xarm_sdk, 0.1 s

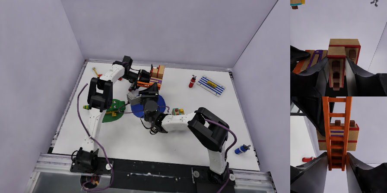R 388 21 208, 99 11 1, -1 -1 100, 31. L 467 34 173, -14 -96 -26, 99 -14 0, 31. Camera -135 50 882, 56 2 -83, 7 -100 3
right.set_servo_cartesian([388.4, 20.7, 207.6, 89.5, -0.6, 96.4])
right.set_gripper_position(292)
left.set_servo_cartesian([467.2, 34.3, 172.7, 179.3, 75.0, 81.2])
left.set_gripper_position(292)

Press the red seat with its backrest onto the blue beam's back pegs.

right.set_servo_cartesian([389.7, 17.4, 208.0, 89.3, -0.4, 95.2])
right.set_gripper_position(0)
left.set_servo_cartesian([466.5, 34.3, 173.1, 180.1, 75.0, 82.0])
left.set_gripper_position(0)
